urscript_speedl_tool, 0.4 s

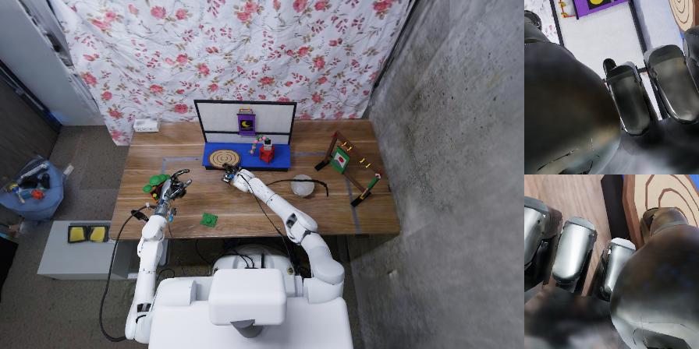R -185 1293 762, -67 12 73, -10 -99 7, 5, tips 5 -164 233, 5 -176 234, 9 -149 145, 31 -152 139, 49 -153 126. L -315 1127 596, 87 -23 43, -29 47 84, 72, tips -41 132 229, -42 217 227, -17 158 128, 3 162 122, 21 171 111. Camera 1379, 1 88 48, 100 -1 0

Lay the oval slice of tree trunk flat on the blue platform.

speedl(in_tool([0.003, -0.034, 0.001, 0.00, -0.04, 0.05]), a=5) # right
rq_move(255) # right
set_thumb([0.000, 0.000, 0.000]) # right
set_index([0.000, 0.000, 0.000]) # right
set_middle([0.000, 0.000, 0.000]) # right
set_ring([0.000, 0.000, 0.000]) # right
set_little([0.000, 0.000, 0.000]) # right
speedl(in_tool([0.000, 0.000, 0.000, 0.00, 0.00, 0.00]), a=5) # left
rq_move(58) # left
set_thumb([0.000, 0.000, 0.000]) # left
set_index([0.000, 0.000, 0.000]) # left
set_middle([0.000, 0.000, 0.000]) # left
set_ring([0.000, 0.000, 0.000]) # left
set_little([0.000, 0.000, 0.000]) # left
